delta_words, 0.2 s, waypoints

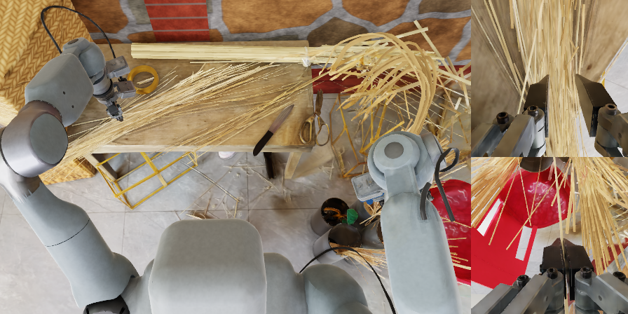R 396 820 234, 50 86 11, -22 1 97, 3. L -362 1075 542, 1 100 0, 46 0 -89, 23. Camera 1572, -1 93 35, 100 1 0

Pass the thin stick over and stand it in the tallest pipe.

R right 32 up 8 near 11 cw 3 tipright 2 close 3 L right 0 open 1
